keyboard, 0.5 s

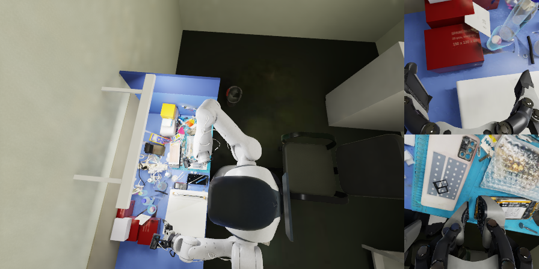R -40 1255 208, -15 99 7, -31 -12 94, 12. L -269 1139 -265, -78 59 18, 24 2 97, 121. Camera 1329, -1 95 30, 100 1 0

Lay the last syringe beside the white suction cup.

R> d9 r1 w71 i2 e5 j1
